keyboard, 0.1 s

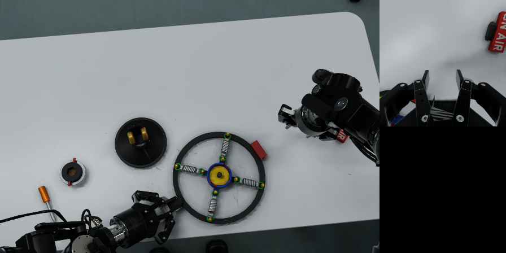R 267 985 287, 0 100 10, 90 4 -43, 51. L -38 1024 108, 70 57 43, -53 0 85, 21. Camera 1044, 0 96 29, 100 0 0

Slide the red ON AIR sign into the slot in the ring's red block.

R> d7 z3 L> x21
